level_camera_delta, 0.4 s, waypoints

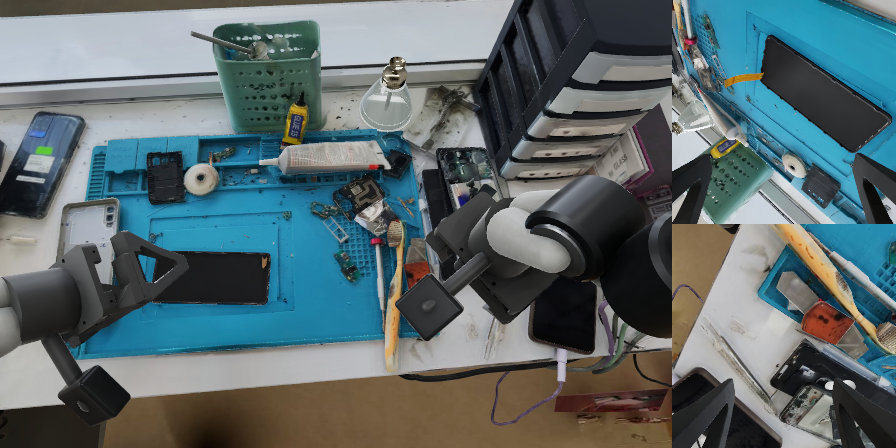R 156 468 130, -1 100 -3, -62 2 79, 62. L -182 459 122, 52 76 40, -75 63 -21, 89. Camera 568, 2 92 38, 100 -2 0

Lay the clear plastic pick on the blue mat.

R504505540502526500492 L532505510464456503499
